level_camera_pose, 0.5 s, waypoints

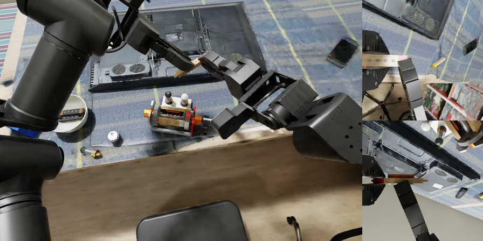R 66 427 358, -49 43 76, -44 -87 21, 10. L 15 432 351, 72 70 -2, 29 -32 -90, 21. Camera 691, 0 92 39, 100 0 0
R516607339451543576456413521010 L504608338572570498529468410021

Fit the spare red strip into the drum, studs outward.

R517607339450543575456413521023 L504608338572569497529466410000
